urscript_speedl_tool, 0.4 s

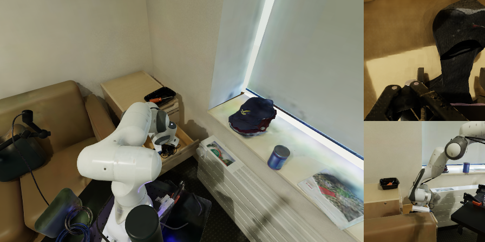R -156 1248 956, -26 96 12, -40 -23 89, 70. Camera 938, 0 70 72, 100 0 0

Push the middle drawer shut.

speedl(in_tool([0.000, 0.000, -0.005, 0.00, 0.01, 0.01]), a=5)
rq_move(52)
